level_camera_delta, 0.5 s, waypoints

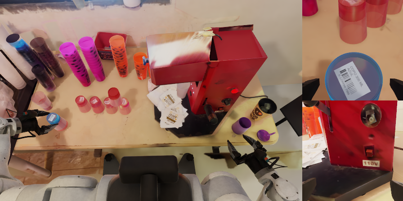R 391 860 247, -36 27 89, 93 4 37, 80. L -525 912 375, 53 70 47, 67 0 -75, 79. Camera 1015, -1 88 47, 100 1 0

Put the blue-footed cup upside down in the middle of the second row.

L506506505500499501467
